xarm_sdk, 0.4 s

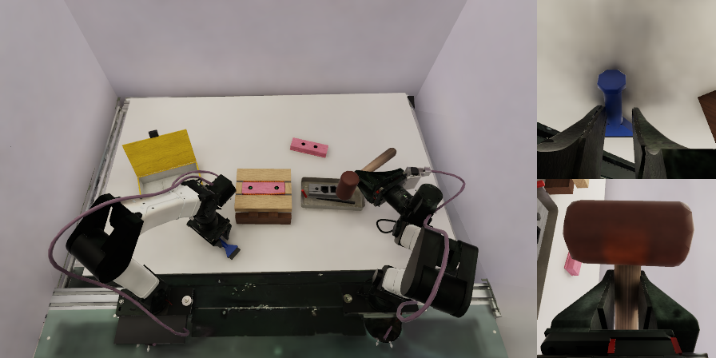R 299 -264 167, 84 54 -8, 8 3 100, 25. L 174 139 21, 4 4 -100, 78 -63 1, 26. Camera -177 -4 944, 52 0 -85, -1 -100 0
right.set_servo_cartesian([299.1, -264.4, 167.1, 94.7, -0.8, 122.4])
right.set_gripper_position(233)
left.set_servo_cartesian([173.6, 139.4, 20.5, 179.6, -3.3, 51.0])
left.set_gripper_position(243)

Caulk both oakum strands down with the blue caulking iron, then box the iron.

right.set_servo_cartesian([299.0, -264.4, 167.0, 94.7, -0.8, 122.4])
right.set_gripper_position(5)
left.set_servo_cartesian([170.3, 138.1, 16.6, 179.8, -2.9, 50.3])
left.set_gripper_position(251)
